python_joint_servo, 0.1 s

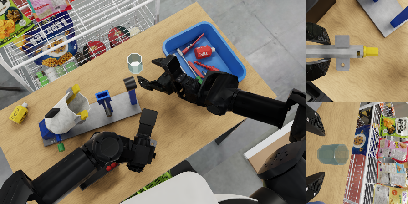R joints -15 -50 38 -96 -56 13 -16, 565 -255 64, 85 22 -48, 25 -97 0, 79. L joints -70 15 -94 -98 132 51 72, 312 -67 59, 16 -9 -98, -77 -63 -7, 28. Camera 137 6 1077, 28 -19 -94, -57 -82 0
right.servo_j([-0.258, -0.864, 0.659, -1.681, -0.976, 0.227, -0.273])
right.gripper.move(0.079)
left.servo_j([-1.218, 0.267, -1.646, -1.707, 2.296, 0.887, 1.264])
left.gripper.move(0.028)

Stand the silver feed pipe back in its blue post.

left.servo_j([-1.274, 0.347, -1.622, -1.922, 2.135, 0.924, 1.278])
left.gripper.move(0.000)
